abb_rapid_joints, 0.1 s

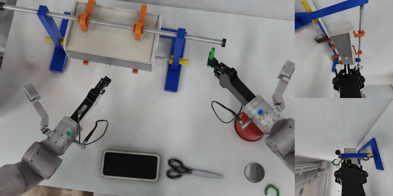R joints 42 60 -78 -100 148 4 26, 483 -110 188, 68 74 -1, 1 -1 -100, 3. L joints 14 63 34 -121 -128 -21 -14, 409 160 146, 89 -45 -10, 3 -17 98, 6. Camera 129 14 1100, 25 3 -97, 13 -99 0
T_ROB_R: MoveAbsJ [41.9,60.2,-77.9,-99.6,148.1,4.2,26.2], vmax, fine, tool0;
T_ROB_R: g_MoveTo 3.2;
T_ROB_L: MoveAbsJ [13.6,63.2,34.0,-121.0,-127.6,-20.7,-13.9], vmax, fine, tool0;
T_ROB_L: g_MoveTo 6.0;

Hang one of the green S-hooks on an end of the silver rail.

T_ROB_R: MoveAbsJ [41.4,60.0,-77.6,-99.5,148.3,4.2,26.3], vmax, fine, tool0;
T_ROB_R: g_MoveTo 0.0;
T_ROB_L: g_MoveTo 5.5;
